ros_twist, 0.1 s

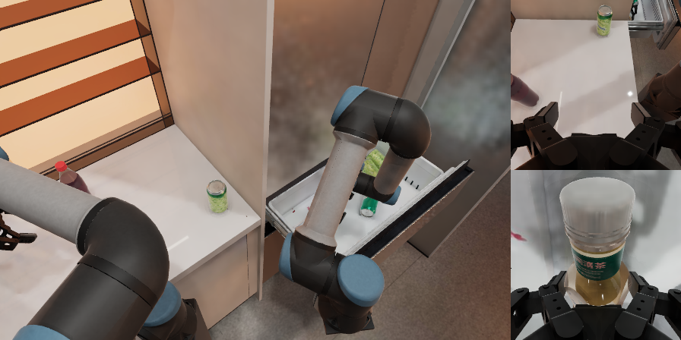R 398 -304 73, -39 43 -82, -74 -67 0, 69. L 168 527 609, 33 -53 -79, -85 -53 0, 85. Camera -296 42 1312, 63 -7 -78, -11 -99 0

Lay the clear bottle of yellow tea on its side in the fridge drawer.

right_twist: {linear: {x: 0.000, y: 0.000, z: 0.000}, angular: {x: 0.00, y: 0.00, z: 0.00}}
right_gripper: {position: 0.085}
left_twist: {linear: {x: 0.000, y: 0.000, z: 0.000}, angular: {x: 0.00, y: 0.00, z: 0.00}}
left_gripper: {position: 0.085}
